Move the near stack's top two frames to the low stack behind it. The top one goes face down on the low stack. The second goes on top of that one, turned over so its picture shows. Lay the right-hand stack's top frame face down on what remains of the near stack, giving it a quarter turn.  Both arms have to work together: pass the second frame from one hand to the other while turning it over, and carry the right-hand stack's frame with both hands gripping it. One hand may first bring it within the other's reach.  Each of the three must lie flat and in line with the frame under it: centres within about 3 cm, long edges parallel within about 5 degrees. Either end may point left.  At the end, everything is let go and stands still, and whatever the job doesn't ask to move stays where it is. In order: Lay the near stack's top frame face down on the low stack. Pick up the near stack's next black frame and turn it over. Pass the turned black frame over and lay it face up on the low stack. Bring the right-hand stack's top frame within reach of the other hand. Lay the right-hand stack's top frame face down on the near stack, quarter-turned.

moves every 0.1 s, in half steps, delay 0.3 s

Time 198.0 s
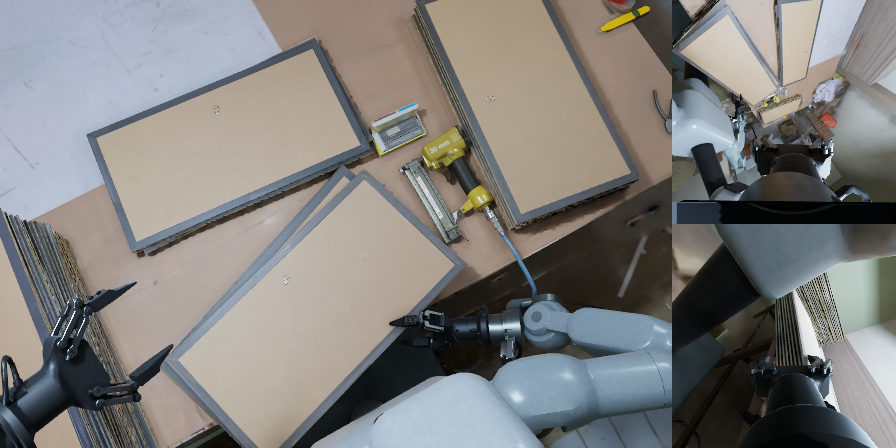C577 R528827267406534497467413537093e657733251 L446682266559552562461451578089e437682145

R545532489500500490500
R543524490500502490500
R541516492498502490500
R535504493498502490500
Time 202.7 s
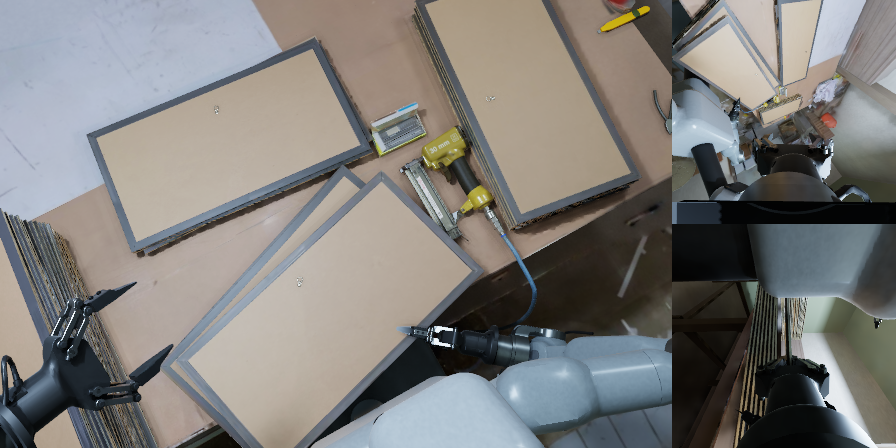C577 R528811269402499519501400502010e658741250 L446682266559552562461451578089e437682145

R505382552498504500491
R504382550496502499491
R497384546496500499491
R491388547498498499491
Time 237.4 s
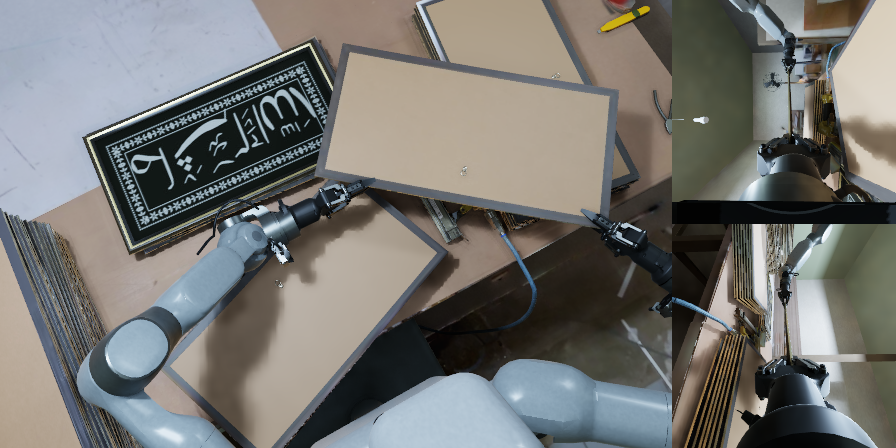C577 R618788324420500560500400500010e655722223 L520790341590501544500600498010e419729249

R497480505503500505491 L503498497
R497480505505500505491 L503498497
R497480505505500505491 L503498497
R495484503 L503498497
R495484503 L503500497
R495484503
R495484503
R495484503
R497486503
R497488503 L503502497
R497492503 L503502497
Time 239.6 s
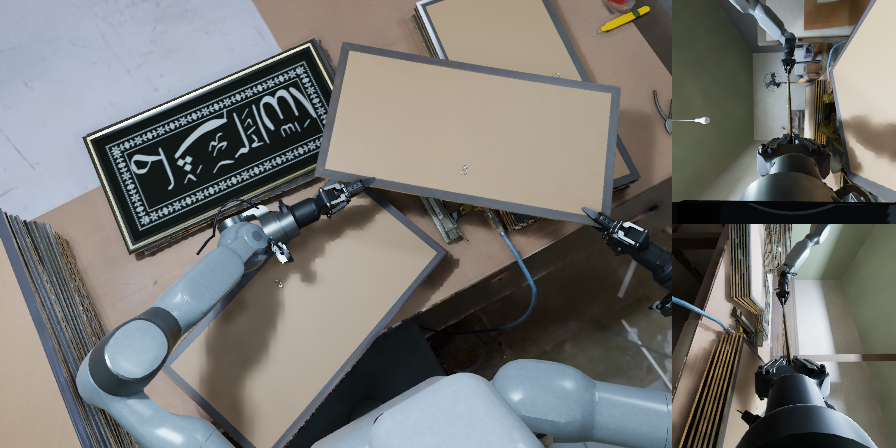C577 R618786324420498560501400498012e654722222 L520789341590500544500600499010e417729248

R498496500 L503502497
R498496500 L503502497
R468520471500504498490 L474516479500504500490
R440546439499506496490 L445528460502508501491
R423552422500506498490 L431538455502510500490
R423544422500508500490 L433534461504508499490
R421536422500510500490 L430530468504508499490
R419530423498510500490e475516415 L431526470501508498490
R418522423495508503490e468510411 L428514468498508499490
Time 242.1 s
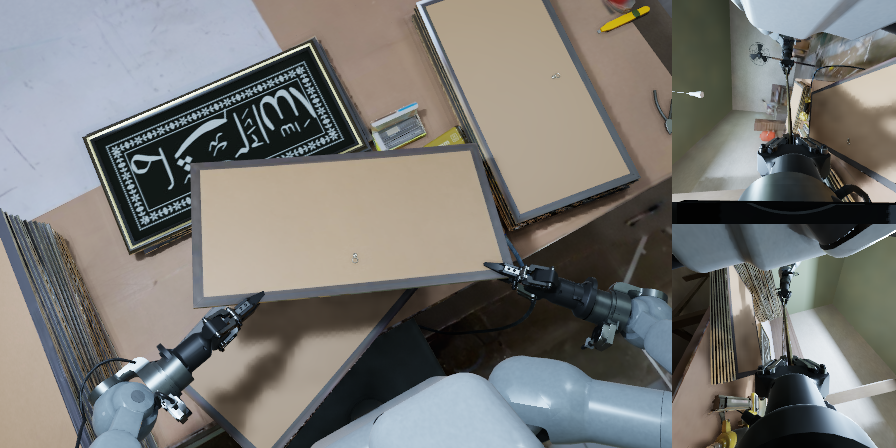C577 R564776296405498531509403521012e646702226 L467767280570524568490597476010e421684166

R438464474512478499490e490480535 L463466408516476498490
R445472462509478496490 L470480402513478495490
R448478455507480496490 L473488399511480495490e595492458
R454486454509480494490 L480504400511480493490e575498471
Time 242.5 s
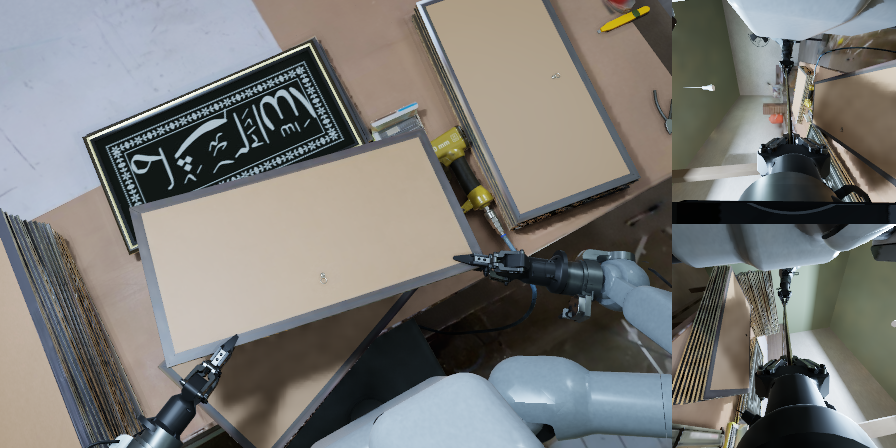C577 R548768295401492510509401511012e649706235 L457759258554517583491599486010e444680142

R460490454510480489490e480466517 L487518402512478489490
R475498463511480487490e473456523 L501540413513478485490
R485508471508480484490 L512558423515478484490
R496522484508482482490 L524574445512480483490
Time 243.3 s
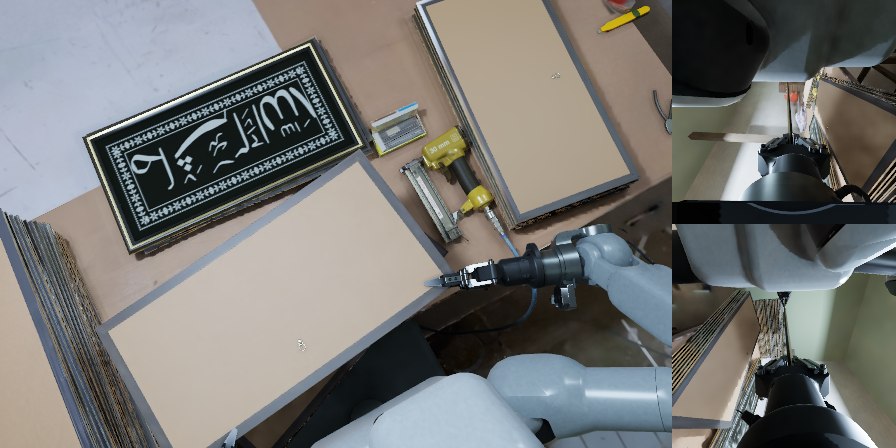C577 R537764284401505485495400498012e645698240 L458773225533498595505600500010e455691124

R517556529503486485490e492508570 L549590500507484486490
R517562537503484485490e489512583 L553590506505486486490
R519566543501484485490 L558590511503486487490
R512554526498490492490 L534564506502492491490e488610493
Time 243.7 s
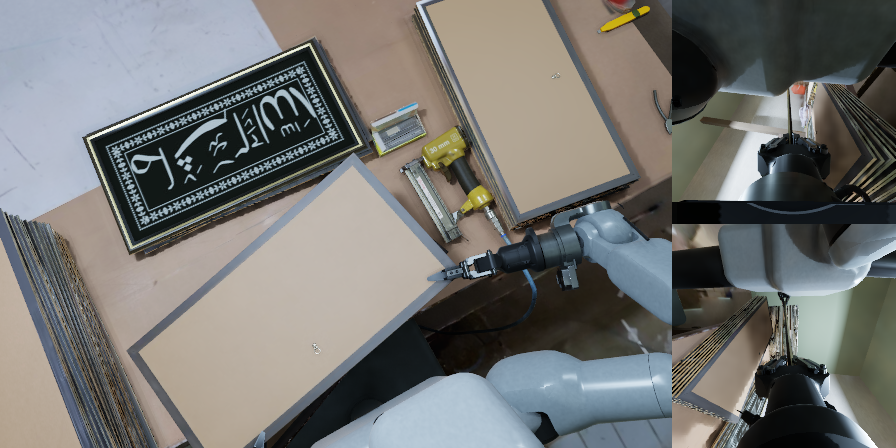C577 R540773289405517476485402490012e643698251 L469794223520489597516598507010e437720116

R504542507e486502545 L508540500e513552486
R502526500e480488529 L498520499
R505518497 L497510497
R505512497 L499506496
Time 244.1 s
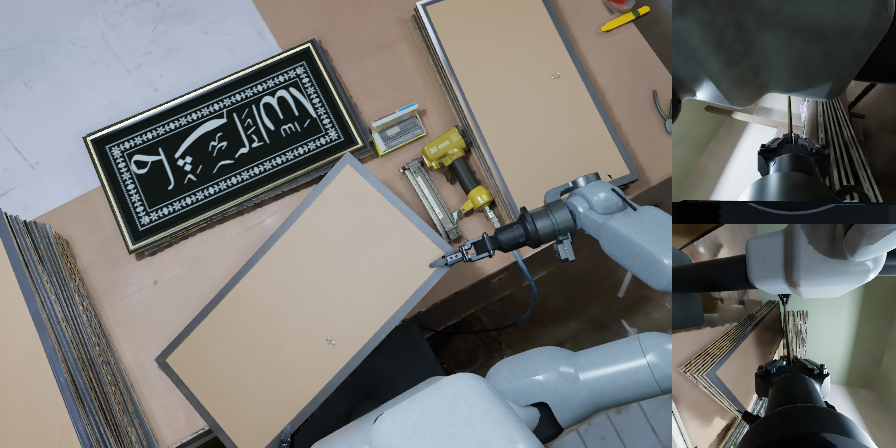C577 R542782295407522469481403487011e642701262 L476807225514486598522597510010e430742114

R505510497 L497506497
R505510497 L497506497
R505510497 L497506497
R505510497 L497506497
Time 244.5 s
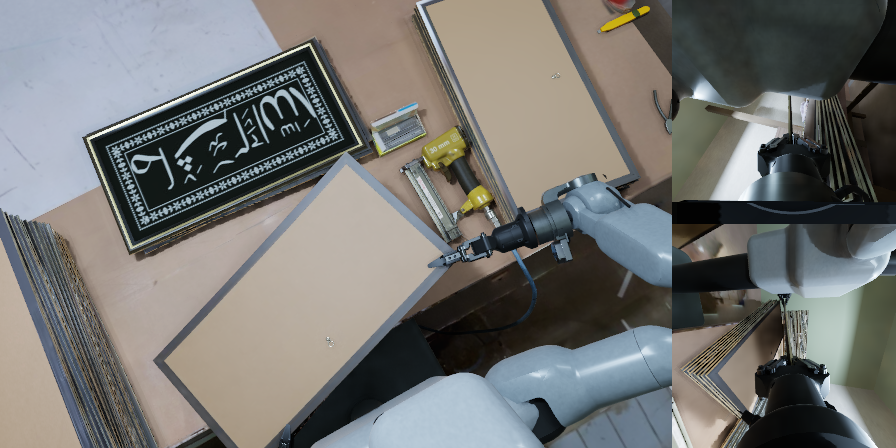C577 R542783295407522469481403488011e641700265 L476807225514486598522597511010e432743113

R505510497 L497506497
R503508497 L498504499
R504506499 L498504499
R502504500
R502504500
R502504500
R502504500
R502504500
R502504500
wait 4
L500502498500500500515
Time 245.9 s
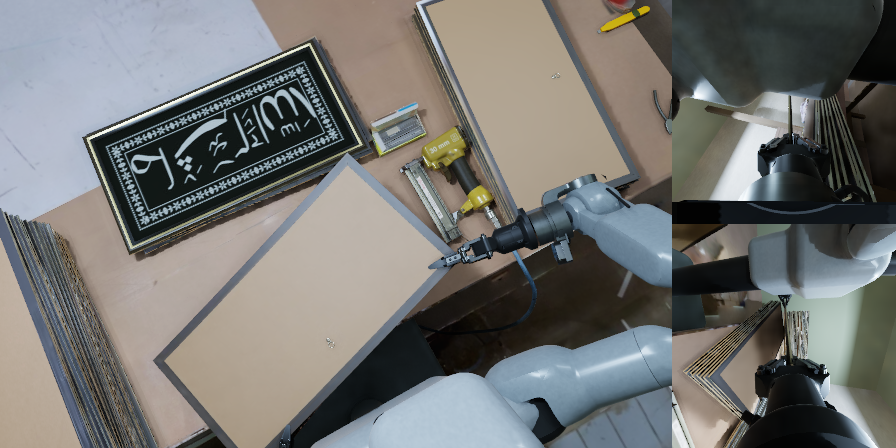C577 R542784294408523469480403489010e640700266 L476808225514486598522597510010e432743113

L500502498500500500515
Re479478513 L517496467500500502512e538484478
Re473472517 L537490440e558472469
L539496425
L541496422
R499510513505498503491 L526496455e554478478
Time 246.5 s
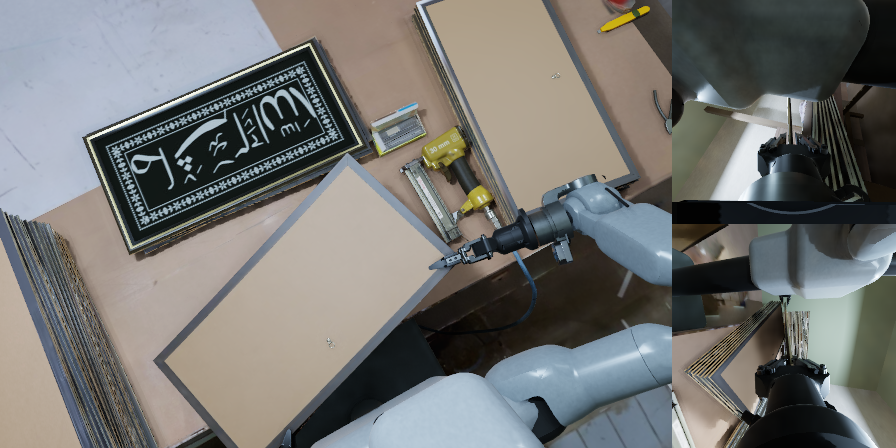C577 R542784294408523469480403489010e639699267 L479808218513487598521597510023e437741111

R497520523508494506491e503528536 L511496487e556484478
R496526528508494508491e507542544 L501492504
R496528528506494509491 L503492503
R496518517503496505491 L505490503e523496492
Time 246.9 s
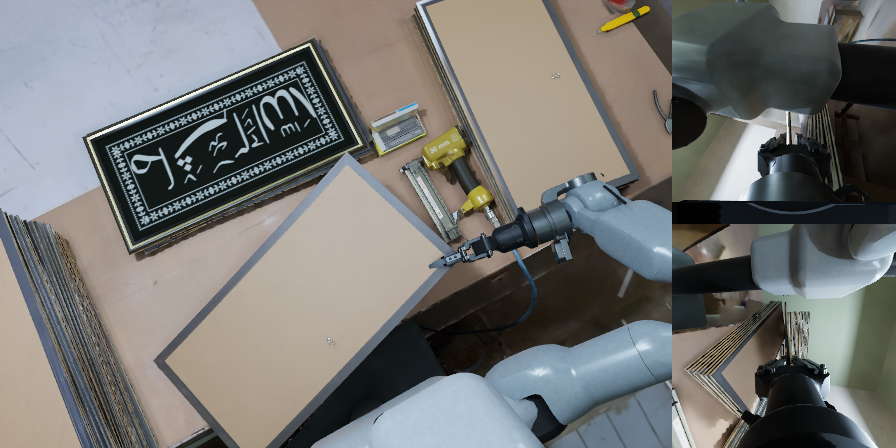C577 R542786296408522467482403486010e638700270 L483809208513488598521597509023e445736107

R498508509 L505490503e523496492
R499502504 L503492503
L505490503
L505490503
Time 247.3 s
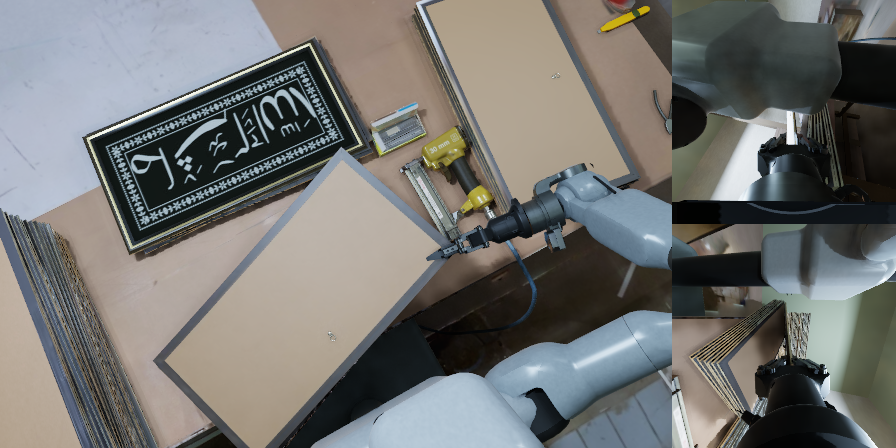C577 R542789299408520465485403483010e639706275 L483809208513488598521597509023e449735105

L505490503
L505490503
L507490502
L505492503
L502496501
L502496501
L502496501
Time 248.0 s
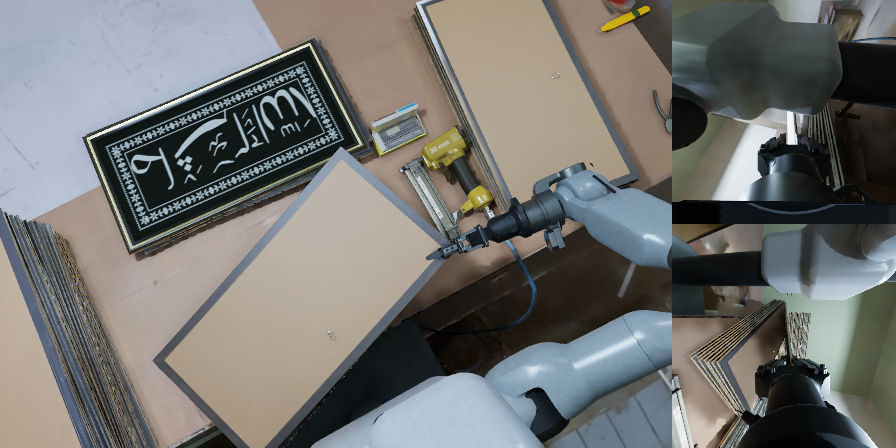C577 R542789300408520465486403483010e640706275 L484809208514488598521597509023e450735105

L502496501
L502496501
L502496501
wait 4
R503518503506500492540
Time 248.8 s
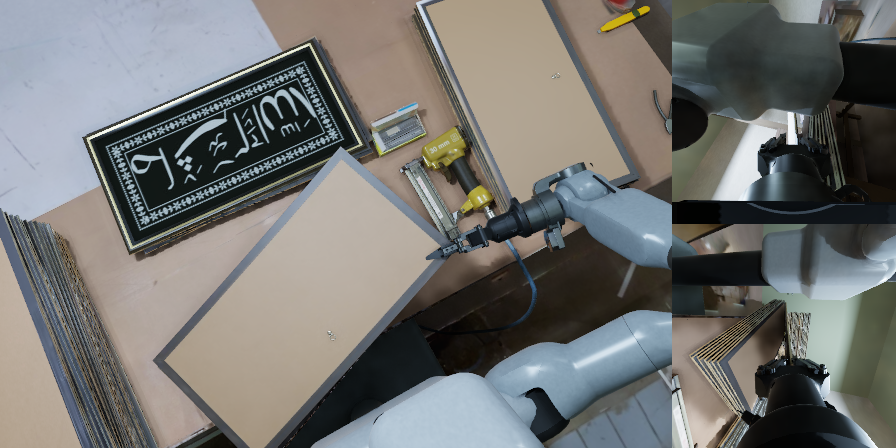C577 R542789300408520465486403483010e640706275 L484808208514487598521597510023e450735105

R506534507511500487540
R507538504513500485540
R509536504514500482540e480470501
R512532505516500482540e475464500
R514534507516500482527
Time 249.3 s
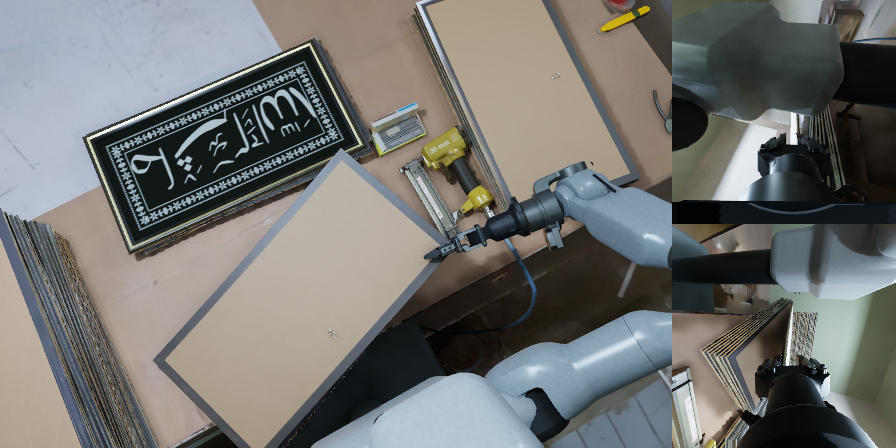C577 R542795302410528468479405475050e639705275 L484808208514487598521597510023e450735105

R512532505514498482511
R511530503514498482500
R510530506515500484500
R512534505515500484500e485476496
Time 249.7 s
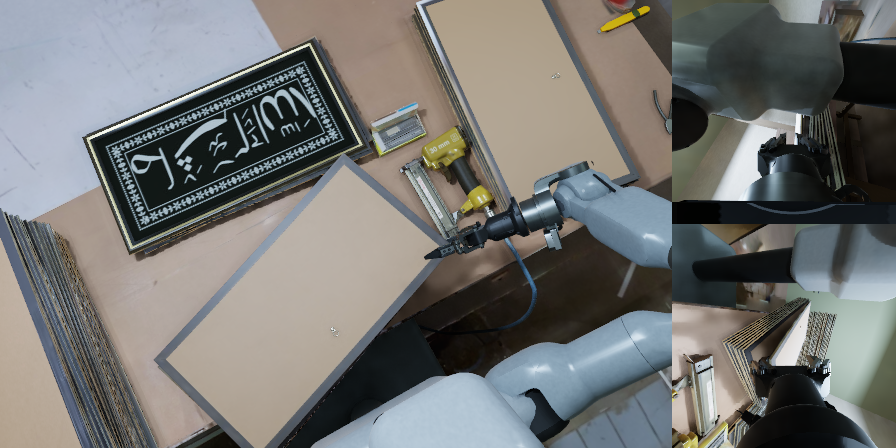C577 R544801304413541472469411465088e636700275 L484808208514487598521597510023e450735105

R516534508515500484500e485478497
R521532511514498482500
R524506515507498488500
R525482517
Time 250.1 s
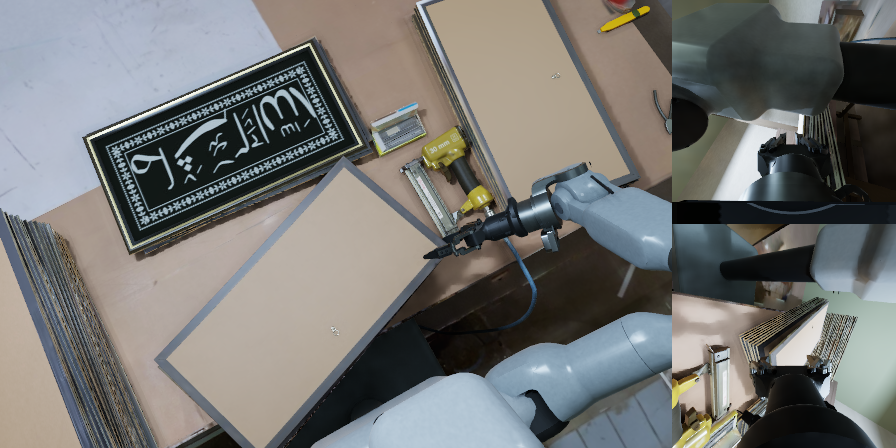C577 R546808307419555479459421454089e634696273 L484808209514487598521597510023e450735105

R528474522
R530476522
R531454517
R532432515
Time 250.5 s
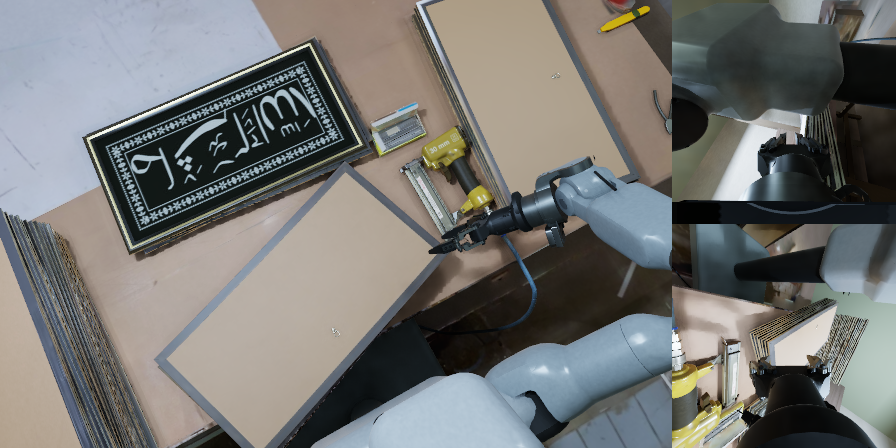C577 R549807310421558480457425451089e632693272 L484808209514487598521597510023e450735105

R525458510
R515492504
R507506494
R507506494
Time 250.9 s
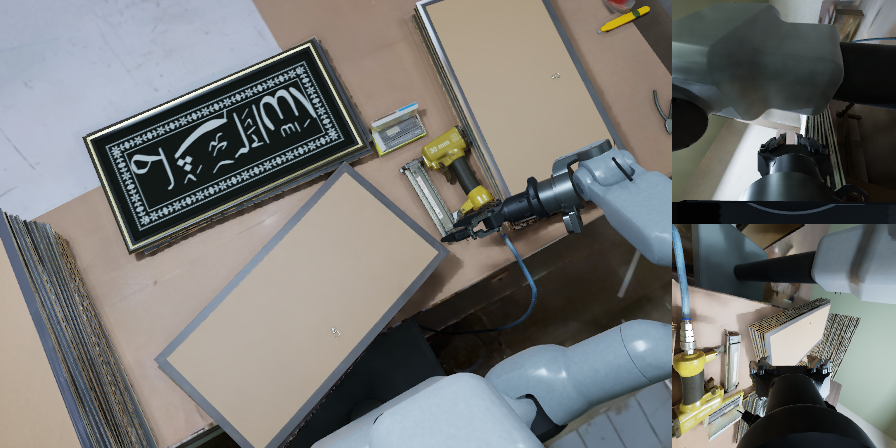C577 R554795315421559481457425450089e630689268 L484808209514487598521597510023e450735105

R505504495
R505504495
R503504497
R503504497
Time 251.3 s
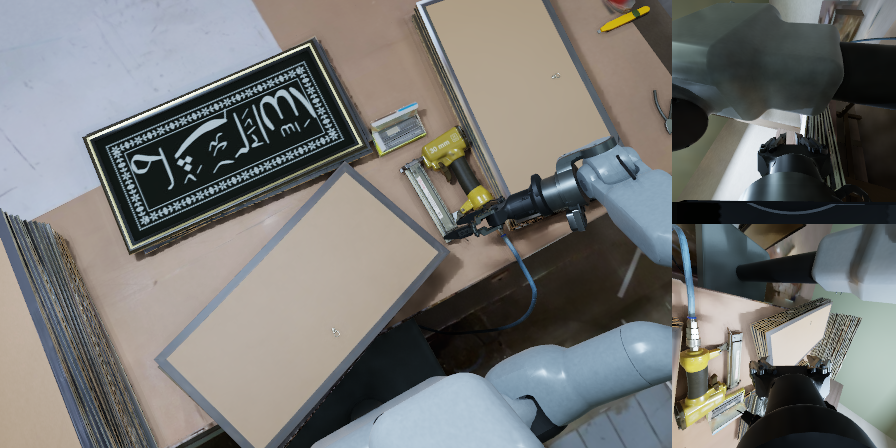C577 R555795314422559481456425450089e629688267 L484808209514487598521597510023e450735105

R503504495
R503504495
R503504497
R503504497
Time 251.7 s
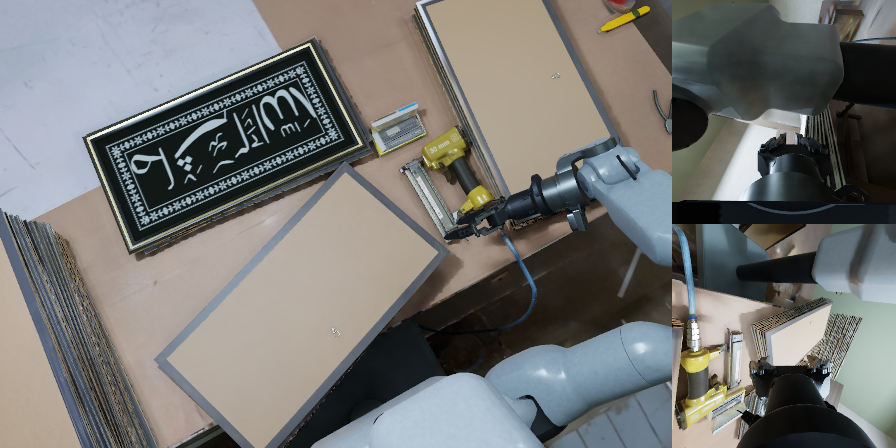C577 R555795314422559481456425450089e629688267 L484808209514487598521597510023e450735105

R503504495
R503504495
R503504497
R503504497
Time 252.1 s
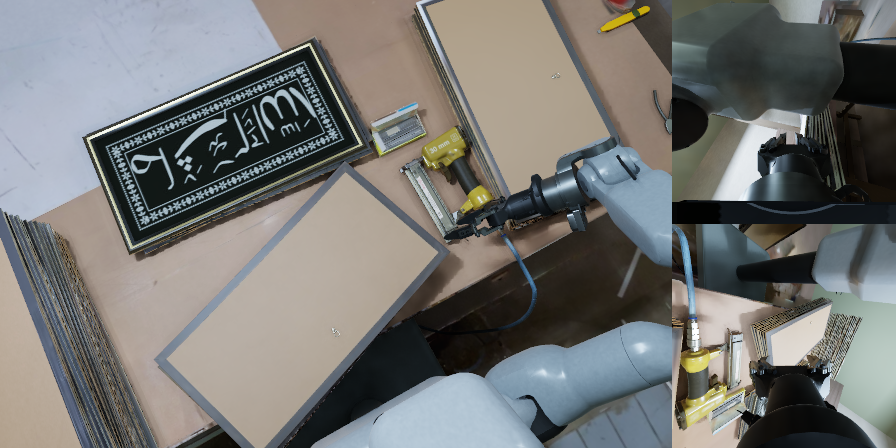C577 R555795314422559481456425450089e629688267 L484808209514487598521597510023e450735105

R503504495
R503504495
R503504497
R503504497
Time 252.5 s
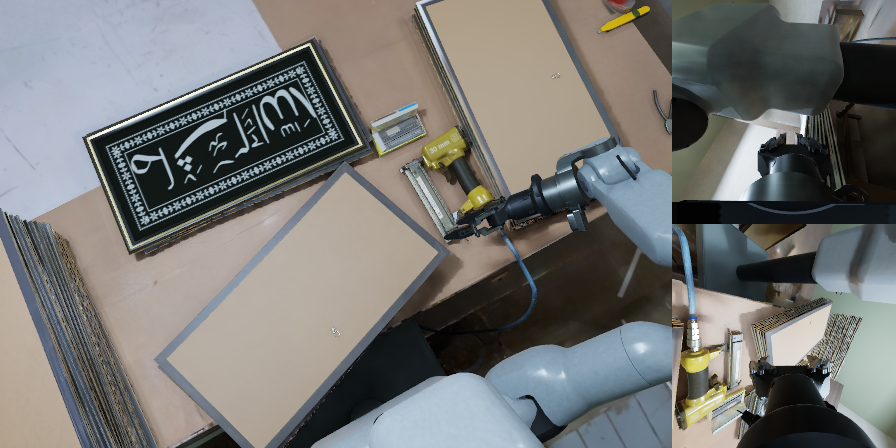C577 R555795314422559481456425450089e629688267 L484808209514487598521597510023e450735105

R503504495
R503504495
R503504497
R503504497
done
